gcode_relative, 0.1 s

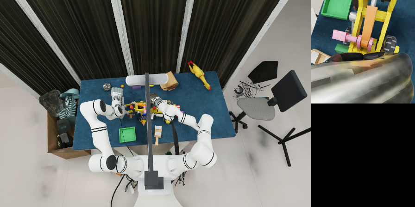R 450 28 136, -23 45 -86, 95 31 -9, 0, tips -3 96 109, -19 100 141, -18 82 83, -33 77 73, -53 77 67. L 508 235 159, 0 -4 -100, 100 5 -1, 4, tips -6 99 127, 14 105 154, 19 77 104, 39 77 99, 54 76 80. Camera -154 7 1356, 45 -3 -89, -6 -100 0

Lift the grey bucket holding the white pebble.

T2 G91 G1 X1.3 Y-0.6 Z1.4 A0.1 B-0.3 C0.0 S24.0
T2 M100 (thumb) 0.7 -2.2 3.6
T2 M100 (index) -0.1 4.2 1.9
